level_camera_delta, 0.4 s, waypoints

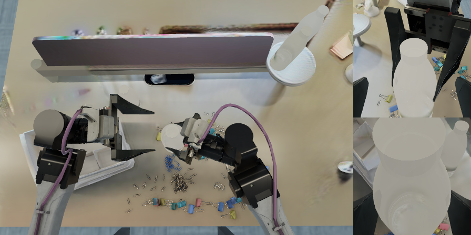R -3 666 113, -91 24 34, 34 -3 94, 65. L -60 582 112, 100 -2 3, 4 4 -100, 87. Camera 1002, 1 97 24, 100 -1 0

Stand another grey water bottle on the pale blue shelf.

R523503511499509500474 L448511490485481506501
